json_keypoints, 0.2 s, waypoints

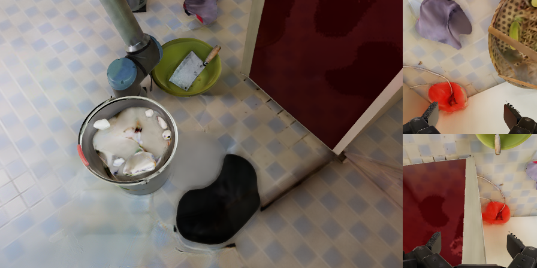R 426 -278 615, 53 30 -79, -49 87 0, 88. L 377 366 443, 50 -1 -87, -1 100 -2, 87. Camera 248 -1149 1339, 3 44 -90, 100 -7 0
{"right": {"points": [362.8, -314.2, 710.2, 453.0, -324.4, 615.0, 399.8, -230.9, 615.4]}, "left": {"points": [316.6, 368.0, 546.7, 375.9, 419.9, 441.6, 377.1, 312.9, 443.9]}}

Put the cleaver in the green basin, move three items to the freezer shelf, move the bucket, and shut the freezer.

{"done": true}
